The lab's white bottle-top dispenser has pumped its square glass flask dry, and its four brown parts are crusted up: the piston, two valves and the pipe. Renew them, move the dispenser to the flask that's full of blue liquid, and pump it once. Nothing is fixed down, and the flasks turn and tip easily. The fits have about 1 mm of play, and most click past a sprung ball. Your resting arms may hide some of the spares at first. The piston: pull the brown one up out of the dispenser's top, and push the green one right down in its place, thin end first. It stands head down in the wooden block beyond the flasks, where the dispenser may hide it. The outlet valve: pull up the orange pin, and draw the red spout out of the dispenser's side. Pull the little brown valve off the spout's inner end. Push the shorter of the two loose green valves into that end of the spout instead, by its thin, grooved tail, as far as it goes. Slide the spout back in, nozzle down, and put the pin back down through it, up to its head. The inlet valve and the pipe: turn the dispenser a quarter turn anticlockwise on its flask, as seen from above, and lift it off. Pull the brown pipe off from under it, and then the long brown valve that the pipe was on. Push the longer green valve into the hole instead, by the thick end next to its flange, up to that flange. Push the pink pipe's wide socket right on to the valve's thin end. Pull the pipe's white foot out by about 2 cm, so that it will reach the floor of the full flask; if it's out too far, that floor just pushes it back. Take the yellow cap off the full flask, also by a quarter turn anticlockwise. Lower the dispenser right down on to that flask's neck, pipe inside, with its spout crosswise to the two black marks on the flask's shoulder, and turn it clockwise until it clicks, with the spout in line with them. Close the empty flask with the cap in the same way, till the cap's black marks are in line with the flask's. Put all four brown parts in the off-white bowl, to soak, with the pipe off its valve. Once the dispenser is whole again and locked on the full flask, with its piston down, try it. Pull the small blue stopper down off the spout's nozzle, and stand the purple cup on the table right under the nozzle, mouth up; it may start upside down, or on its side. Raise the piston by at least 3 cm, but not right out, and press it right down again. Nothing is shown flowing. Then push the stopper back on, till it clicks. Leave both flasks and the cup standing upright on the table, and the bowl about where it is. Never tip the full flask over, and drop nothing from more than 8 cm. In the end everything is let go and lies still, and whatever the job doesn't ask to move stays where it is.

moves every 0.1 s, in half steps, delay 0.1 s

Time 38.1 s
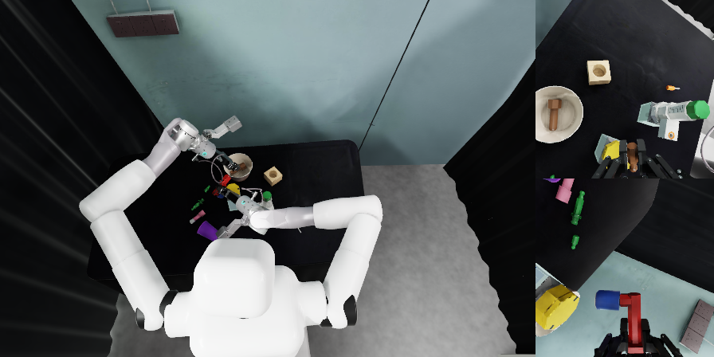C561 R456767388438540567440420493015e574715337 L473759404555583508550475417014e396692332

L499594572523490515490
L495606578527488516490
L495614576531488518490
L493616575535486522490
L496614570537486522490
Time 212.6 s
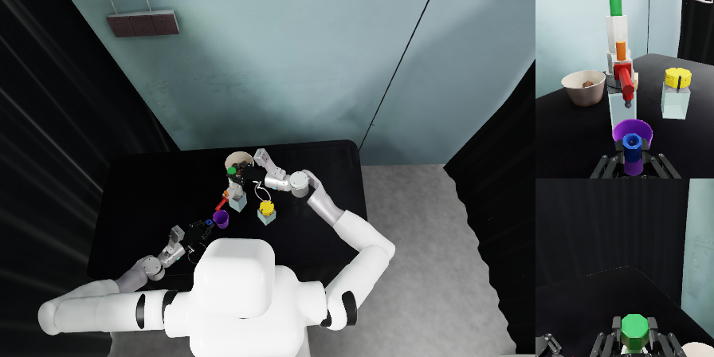C561 R468751395408521534535500594032e587744318 L445798364567517572573501432021e363731273

R502496502
R502494502
R502496502
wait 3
R500512500
R500522500
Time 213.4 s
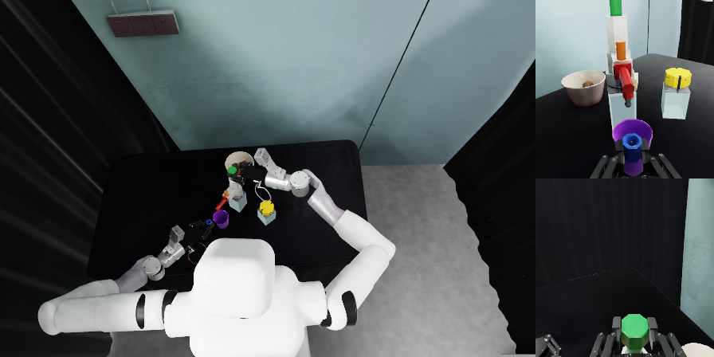C561 R468751396408521534535500594032e587744318 L445798364567517572573501432021e363731273

R500534500
R500538500
R500538500
R500538500
R498534500
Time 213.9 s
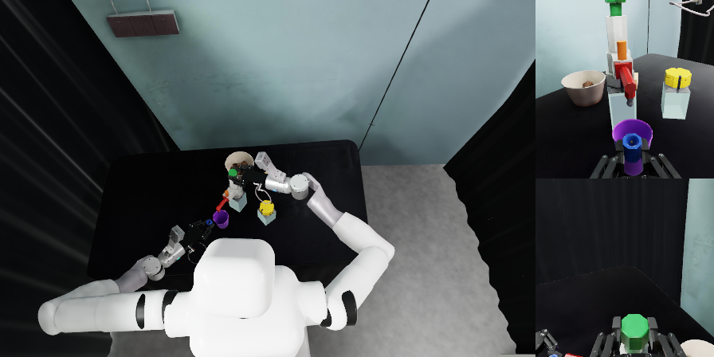C561 R468757396408520534535499594032e586746317 L445798364567517572573501432021e363731273

R498530498
R500518498
R500512498
R500508500
R500508500
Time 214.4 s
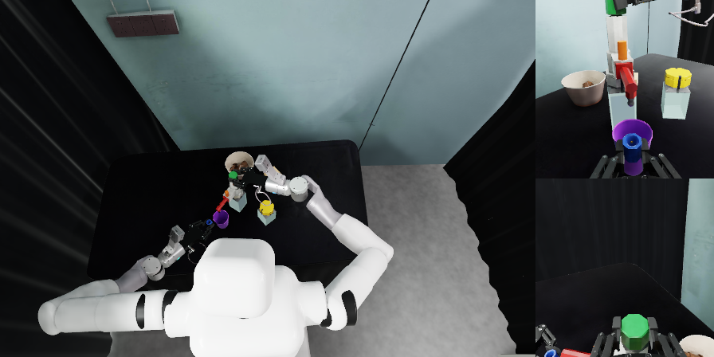C561 R468760396408521534535500594032e586747316 L445798364567517572573501432021e363731273

R498506500
R498504500
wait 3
R500500500 L511500511
R500498500 L522500525496500502490
L537498540494500504490
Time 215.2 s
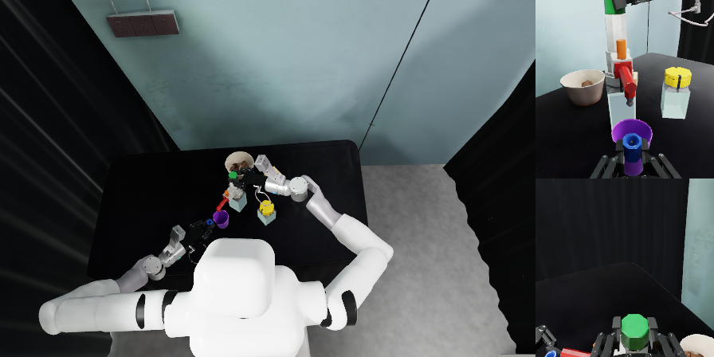C561 R468761396408521534535500594032e586747317 L446799364567519572573501431021e364732273

L547492549496500504490
L541490541498500502490
L528490532
L513494519
L505496510
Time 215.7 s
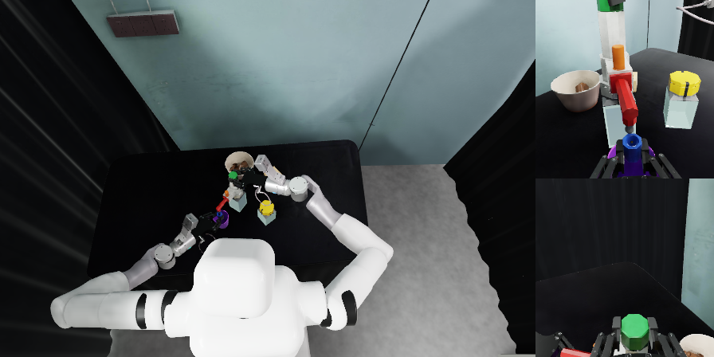C561 R468761396408521534535500594032e586747317 L455799373567523571572501431021e366738277

L498498504
L498500504
L498500504
hold
hold
hold
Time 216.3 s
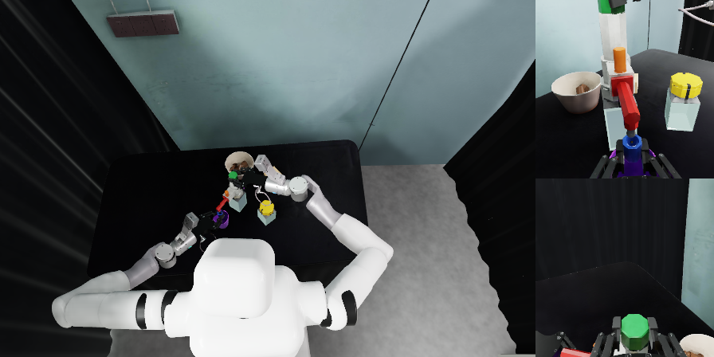C561 R468761396408521534535500594032e586747317 L455799373567523571573501431021e366738277

hold
L500496502502500498490
L500490502504500496490
L500488500
L500490498
L502490496
L502488496
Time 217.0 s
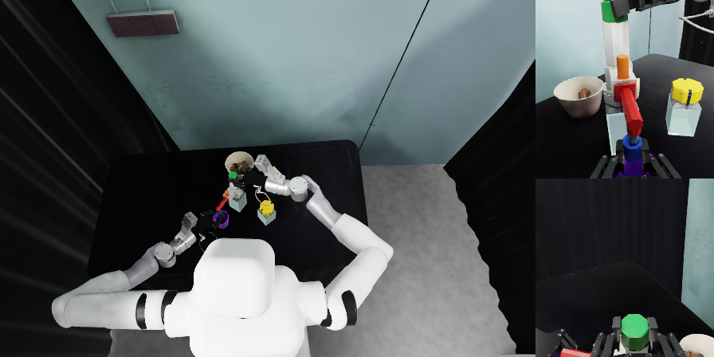C561 R468761396408521534535500594032e586747317 L455796374567520571573500432021e366738277

L500486498
L498486500
L500484500
L500480500
L500480500
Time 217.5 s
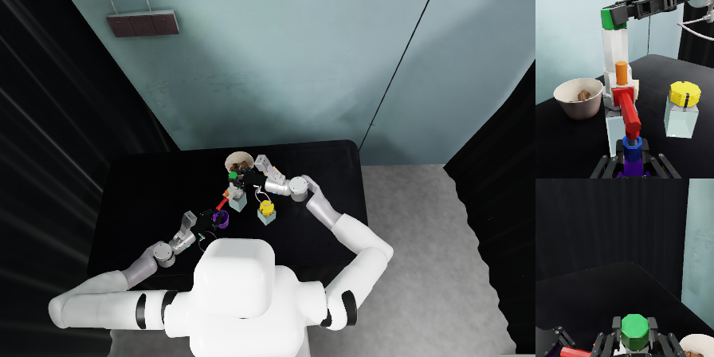C561 R468761396408521534535500594032e586747317 L455794373567521571573500431021e365736277

L500480502
L500488500
L502490502
L502492502
L502492500
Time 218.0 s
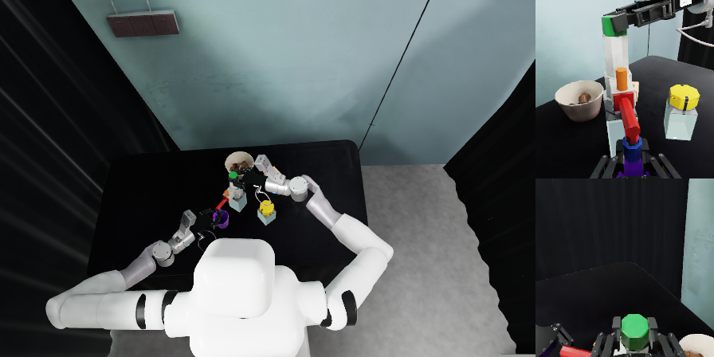C561 R468760396408521534535500594032e586747317 L454792373567521571573500431021e364734276

L502494500
L502494502
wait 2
R500500500500500500516 L500498500500500500517
R500500500500500500516 L500498500500500500517
R500500500500500500514 L500498500500500500514
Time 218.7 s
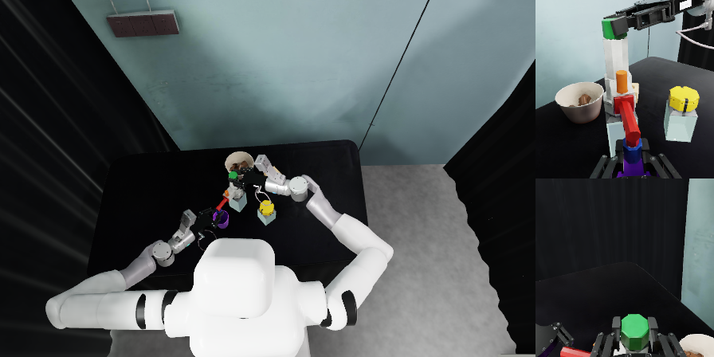C561 R468760396408521534535500594038e586747317 L455791374567520571573500431027e364734276

L498504498
L498504498
L500504498
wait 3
R512498495 L485498483
R525494490 L470492468
R541492485 L466492464
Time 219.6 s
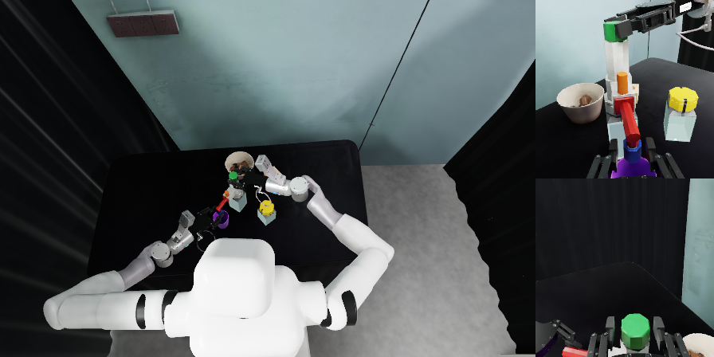C561 R469760395408521534535500594047e587746316 L453790372567520572573500432036e364732275

R549490485 L470492466
R541492487 L485496479
R532494492 L495500492
R516496495
R506498500
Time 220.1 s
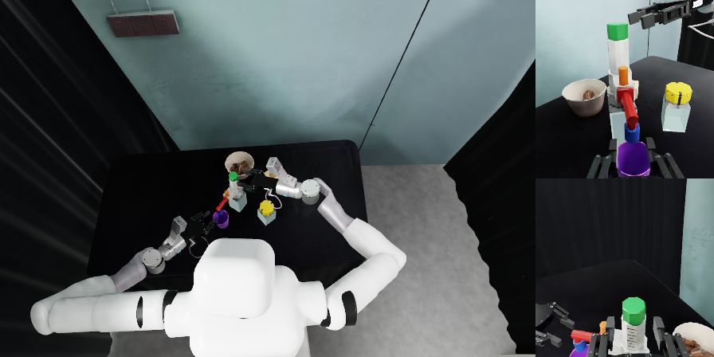C561 R478758392408521534535500594047e594744311 L448789367567521571573501432036e362725272

hold
hold
hold
hold
hold
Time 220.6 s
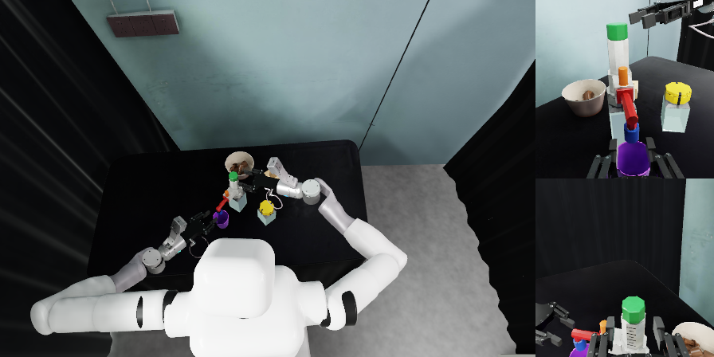C561 R478758392408521534535500594047e594743310 L448789367567521571573500432036e362725272

hold
hold
hold
hold
hold
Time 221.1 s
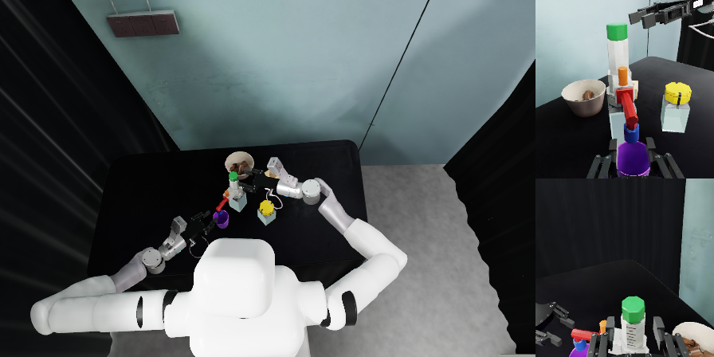C561 R478758392408521534535500594047e594743310 L448789367567521571573500432036e362725272

hold
hold
hold
hold
hold
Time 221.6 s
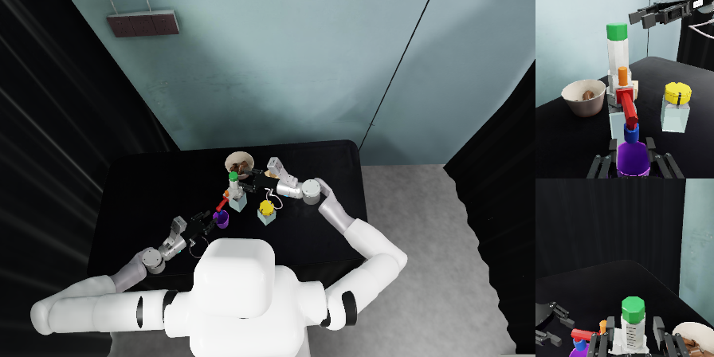C561 R478758392408521534535500594047e594743310 L448789367567521571573500432036e362725272

done
